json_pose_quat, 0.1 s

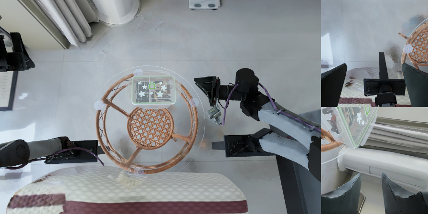R 251 -154 148, 18 93 -33, 10 32 94, 31. L 273 448 329, 50 2 -87, 1 -100 -2, 87. Camera 4 7 873, 21 -1 -98, -4 -100 0
{"right": {"position": [0.251, -0.154, 0.148], "rotation": [0.045, 0.095, 0.810, 0.577], "gripper": 0.031}, "left": {"position": [0.273, 0.448, 0.329], "rotation": [0.011, -0.966, -0.003, -0.257], "gripper": 0.087}}

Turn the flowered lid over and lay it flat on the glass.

{"right": {"position": [0.237, -0.138, 0.114], "rotation": [0.037, 0.051, 0.811, 0.582], "gripper": 0.030}}
